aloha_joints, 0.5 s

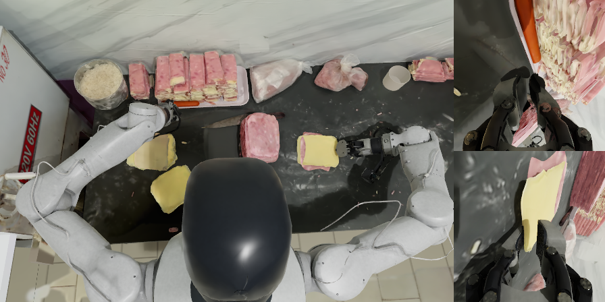R joints 13 -19 -39 -54 -108 30 -85, 389 -429 23, 9 82 -56, 6 56 83, 16. L joints 0 -42 -4 -98 -118 39 39, 556 156 94, 56 -25 -79, 76 -21 61, 0. Camera 35 0 1082, 34 -2 -94, -6 -100 0
[-0.001, -0.727, -0.076, -1.712, -2.068, 0.678, 0.673, 0.00, 0.234, -0.333, -0.678, -0.943, -1.881, 0.524, -1.484, 0.13]

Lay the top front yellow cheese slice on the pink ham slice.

[0.008, -0.712, -0.064, -1.593, -1.952, 0.720, 0.502, 0.00, 0.258, -0.356, -0.751, -0.877, -1.810, 0.560, -1.531, 0.13]
